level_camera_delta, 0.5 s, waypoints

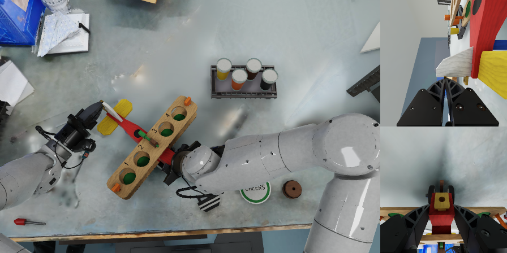R -60 926 234, -40 86 31, -61 0 -79, 40. L -272 864 386, 59 1 80, 0 100 -1, 5. Camera 1026, 0 94 34, 100 0 0

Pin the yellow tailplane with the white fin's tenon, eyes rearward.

R500500500500500500460 L500502500500500500512
